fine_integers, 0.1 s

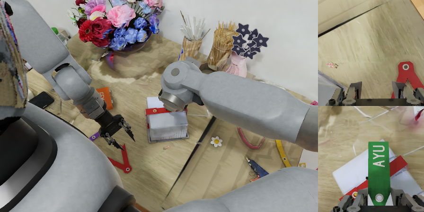R 429 -2 177, 36 25 -90, 9 -97 -24, 33. L 267 72 83, 7 -49 -87, -90 35 -27, 46. Camera -14 -225 848, 50 31 -81, 52 -85 0
42942,-228,17727,-28369,-646,-5521,3327,26684,7216,8280,15354,-23897,6881,4619

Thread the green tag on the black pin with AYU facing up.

43245,-464,17727,-28873,-680,-5785,2322,25674,7019,7713,15702,-23683,6130,4654
